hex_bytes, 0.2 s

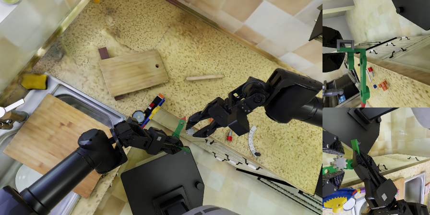R 198 594 32, -49 77 -41, -77 -17 62, 33. L 172 659 -28, 84 51 -18, 40 -36 84, 6. Camera 799, 14 97 19, 99 -14 0

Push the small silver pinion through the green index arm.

81982A81280081C816FFF80E8047FB7FD8047F8FFF
